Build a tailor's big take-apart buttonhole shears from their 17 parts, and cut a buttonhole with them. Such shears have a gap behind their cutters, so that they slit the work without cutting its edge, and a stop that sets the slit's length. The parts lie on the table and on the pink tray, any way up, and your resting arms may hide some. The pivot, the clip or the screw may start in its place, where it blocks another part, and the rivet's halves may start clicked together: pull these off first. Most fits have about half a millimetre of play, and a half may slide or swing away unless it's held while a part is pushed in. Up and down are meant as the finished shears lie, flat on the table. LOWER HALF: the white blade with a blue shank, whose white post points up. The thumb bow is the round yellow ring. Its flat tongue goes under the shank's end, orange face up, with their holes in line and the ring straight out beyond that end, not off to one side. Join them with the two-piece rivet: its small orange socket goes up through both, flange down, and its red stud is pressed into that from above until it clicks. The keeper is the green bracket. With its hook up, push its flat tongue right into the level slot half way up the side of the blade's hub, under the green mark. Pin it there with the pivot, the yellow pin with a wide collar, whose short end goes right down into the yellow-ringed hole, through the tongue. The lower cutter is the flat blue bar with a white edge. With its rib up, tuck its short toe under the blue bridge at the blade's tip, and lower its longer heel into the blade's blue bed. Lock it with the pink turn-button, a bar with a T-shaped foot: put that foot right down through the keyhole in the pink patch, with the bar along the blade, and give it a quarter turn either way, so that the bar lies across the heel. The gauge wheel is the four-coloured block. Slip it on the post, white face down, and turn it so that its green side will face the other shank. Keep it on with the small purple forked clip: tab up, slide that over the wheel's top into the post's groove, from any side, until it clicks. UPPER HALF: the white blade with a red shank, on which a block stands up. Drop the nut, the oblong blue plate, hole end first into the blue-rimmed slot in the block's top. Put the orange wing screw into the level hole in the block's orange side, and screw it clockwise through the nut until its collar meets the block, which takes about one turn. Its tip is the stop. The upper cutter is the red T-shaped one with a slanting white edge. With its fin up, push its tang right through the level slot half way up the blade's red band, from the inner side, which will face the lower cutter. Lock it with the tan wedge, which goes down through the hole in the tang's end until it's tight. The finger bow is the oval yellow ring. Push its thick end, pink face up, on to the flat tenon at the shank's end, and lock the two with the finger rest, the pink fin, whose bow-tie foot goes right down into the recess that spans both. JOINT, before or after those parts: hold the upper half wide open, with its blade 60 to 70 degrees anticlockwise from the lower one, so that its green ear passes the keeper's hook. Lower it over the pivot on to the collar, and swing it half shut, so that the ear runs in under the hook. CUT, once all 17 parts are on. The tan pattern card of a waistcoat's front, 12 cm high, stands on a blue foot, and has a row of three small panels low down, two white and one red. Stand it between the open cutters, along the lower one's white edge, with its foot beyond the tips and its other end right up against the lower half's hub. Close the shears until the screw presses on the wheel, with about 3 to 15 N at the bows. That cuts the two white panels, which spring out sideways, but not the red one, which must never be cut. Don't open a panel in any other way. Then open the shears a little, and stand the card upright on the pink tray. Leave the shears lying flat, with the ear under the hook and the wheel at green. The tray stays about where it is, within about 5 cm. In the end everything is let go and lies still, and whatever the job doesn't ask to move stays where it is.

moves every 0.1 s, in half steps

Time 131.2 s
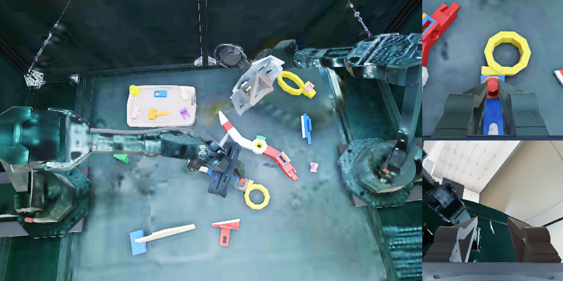C568 R518636324461469413553415507045 L522691296551584482466500406013

L486532499499500508490
L484532496499502508490
L484532498499502508490
L484532498499500508490
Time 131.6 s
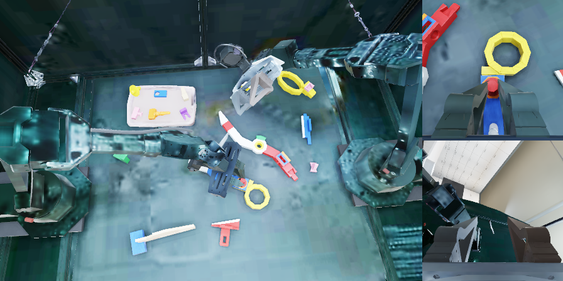C568 R518636324461469413553415507045 L522691296552584482466500406013

L484534498499500508490
L486532499499500508490
L484532498499500508490
L484532498499502508490
L484532498499502508490
L484532498499500508490
L484532498499500508490
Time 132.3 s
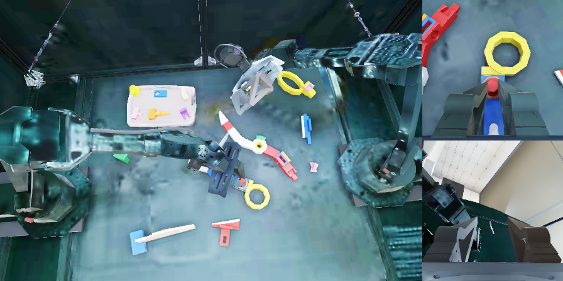C568 R518636324461469413553415507045 L522692296552584482466500406013

L486532499501500508490
L486532499501500508490
L486530499501502508490
L484532496499502508490
L484532498499500508490
L484532498499500508490
L492516499500500504490
L500502500500500500490
L500502500500500500514
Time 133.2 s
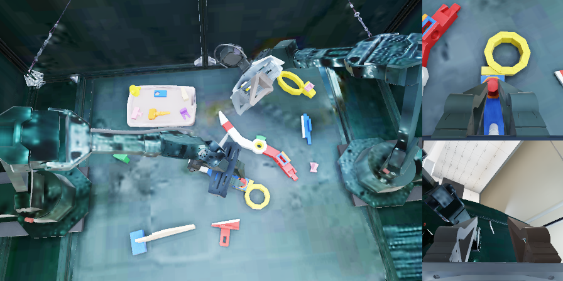C568 R518636324461469413553415507045 L522692296552584482466501406014

L496506500500502502512
L496508500500500502509
hold
hold
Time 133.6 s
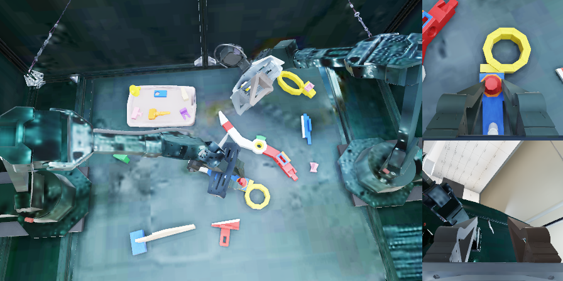C568 R518636324461469413553415507045 L522693296551584482466500406024

hold
L502494500
L500496500
L496480502
L494462503
L496436502500502500500
L500416500502504498500
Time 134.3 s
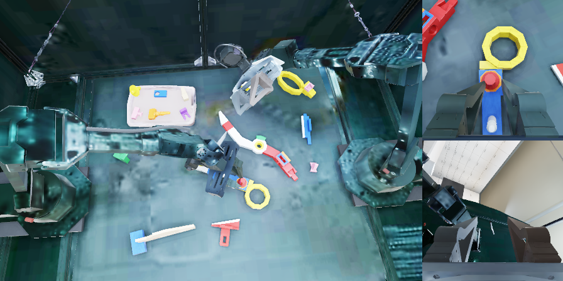C568 R518636324461469413553415507045 L520691296549585481466499406024

L506420499509522511500
L511430495514540524500
L508450497521546534500
L506476499526544541500
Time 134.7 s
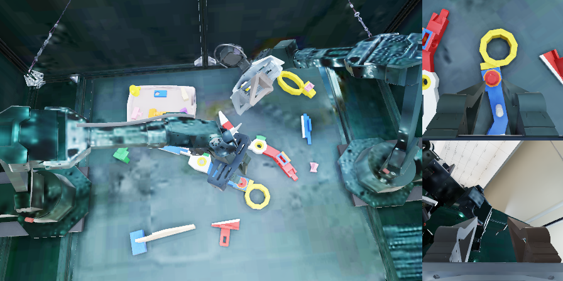C568 R518636324461469413553415507045 L521681297530593481446500416024

L504496496530538541500
L505506490534534542500
L507514489531524533500
L505518492525516527500
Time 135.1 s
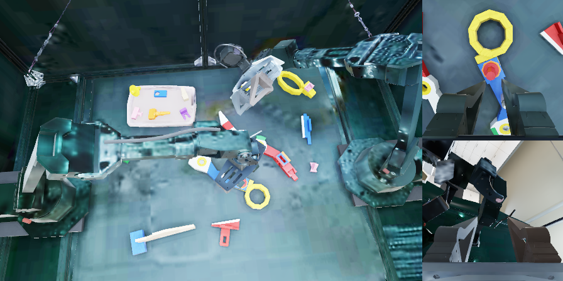C568 R518636324461469413553415507045 L521684297504600495432499427024

L506506497515508514500
L504496496508502505500
L506488497504500498476
L506486497502500498476
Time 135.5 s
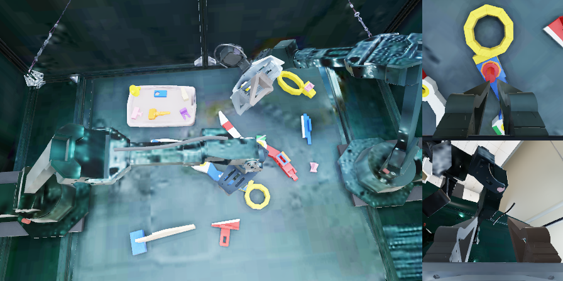C568 R518636324461469413553415507045 L521686296499600499430498428006

L506486497502500498488
L506486497
L507486495
L507488495
L507488495
L507488495
L507486495
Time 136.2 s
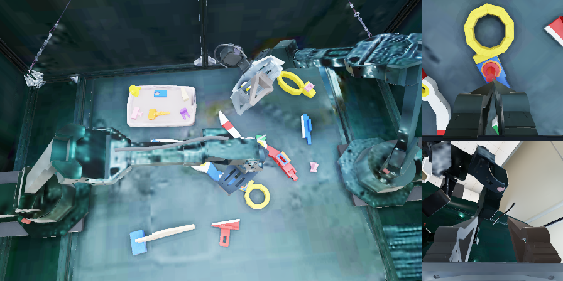C568 R518636324461469413553415507045 L521686297498600499430498428000

L507486495
L505488494
L505490494
L502492498
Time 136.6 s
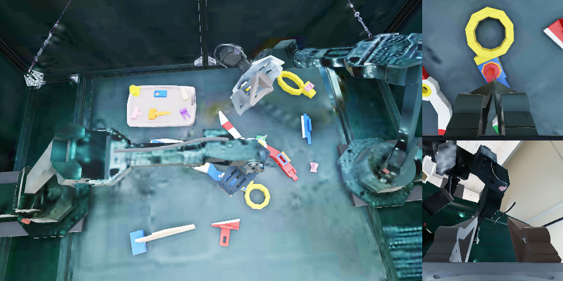C568 R518636324461469413553415507045 L522685296499600500430499428000

L502494498
L500494500
L500494500
L500494500
hold
L500494500
L500494500
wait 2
L500494500
hold
L500502502
L500508504
L500508504500498500500
L498508504
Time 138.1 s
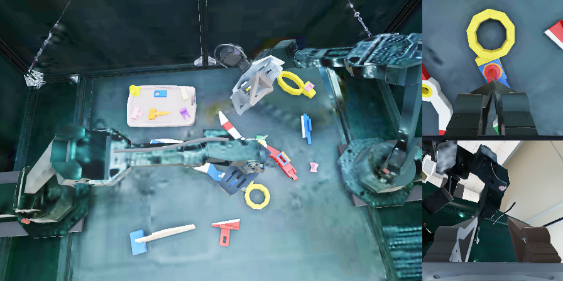C568 R518636324461469413553415507045 L522685296500600500430500428000

L498508504
L496508504
L498506504
L498506504
L498506504
L498506504
L498506504
L498504502
L498504502
hold
L498506500
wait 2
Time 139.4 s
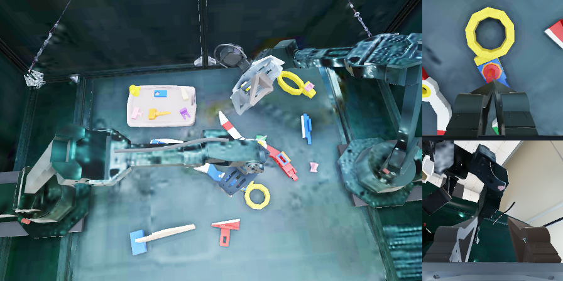C568 R518636324461469413553415507045 L522686296499600500430499428000

L500508500
L500516500
L500522500
L498524500
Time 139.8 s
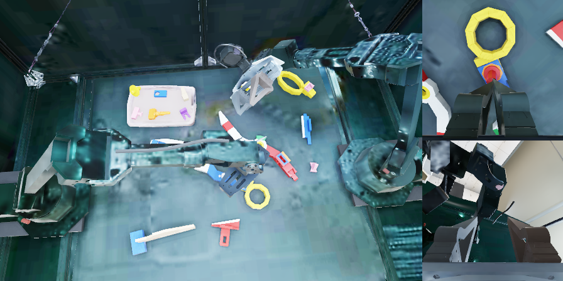C568 R518636324461469413553415507045 L522687296500600500430500428000

L498524500
L500522502
L498528500
L498530500
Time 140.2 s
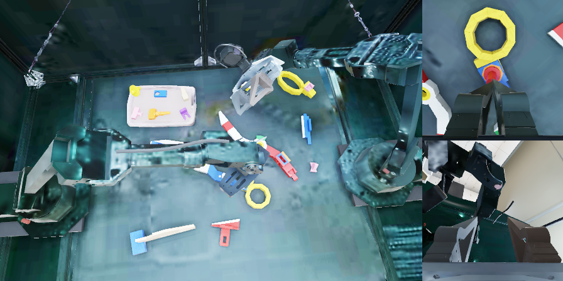C568 R518636324461469413553415507045 L522688296501600500430501428000

L496530500
L496528502
L494528501
L496528500
L496528500
L494528499
L496528500
L494528499
L494528499
L496528500
L494528499
L496528500
L494528499
L494530501
L496528500
L496528500
L494528499
L498514498500500502500
L502498496500500498500
L498478498500504498500
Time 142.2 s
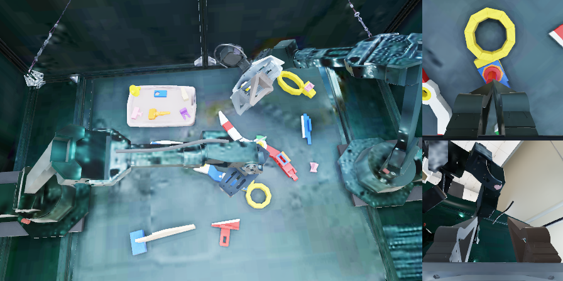C568 R518636324461469413553415507045 L522688296502600500431501428000

L496462498500508500500
L466456501502536500500
L444448500502562498500
L417456502502588496538
